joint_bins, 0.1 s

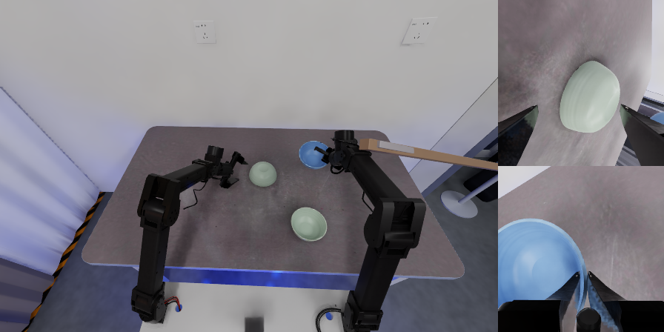R joints 2 114 99 -34 4 30, 540 -299 152, 64 -7 -77, -40 -88 -25, 7. L joints -15 129 95 -11 30 -68, 533 72 61, 45 -64 -63, 45 -45 77, 87. Camera -63 8 800, 65 3 -76, 5 -100 0

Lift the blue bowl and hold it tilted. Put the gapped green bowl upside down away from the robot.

128 128 128 128 128 128 0 128 128 128 128 129 128 254
